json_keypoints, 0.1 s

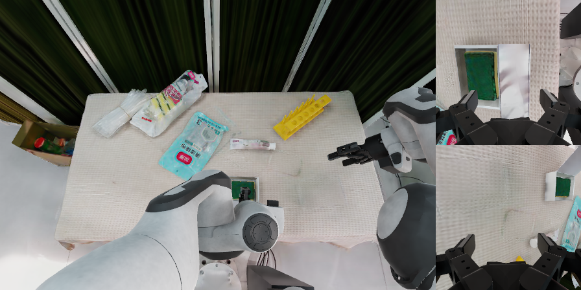R 467 -396 130, -8 57 -82, 0 82 57, 85. L 293 -72 106, 24 0 -97, -97 1 -24, 84. Camera 194 11 884, 38 0 -92, 4 -100 1
{"right": {"points": [476.5, -464.9, 228.4, 467.3, -439.4, 100.3, 467.5, -353.4, 160.3]}, "left": {"points": [264.1, -72.1, 222.3, 242.5, -71.6, 93.2, 343.7, -72.4, 118.5]}}

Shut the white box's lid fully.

{"right": {"points": [476.3, -464.8, 228.5, 467.3, -439.4, 100.3, 467.5, -353.3, 160.4]}, "left": {"points": [285.6, -73.6, 219.8, 264.8, -73.7, 90.6, 365.9, -74.3, 116.5]}}
